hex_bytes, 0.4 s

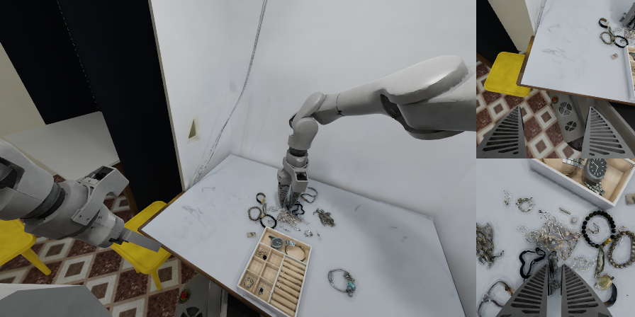R 201 558 547, 0 100 0, -100 0 0, 23. L -248 432 301, 15 91 38, 93 0 -36, 119. Base. Camera 577, 1 53 85, 100 -2 0

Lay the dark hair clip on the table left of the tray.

8007D983180B7FF80ACCE80080080080080080002A800800800
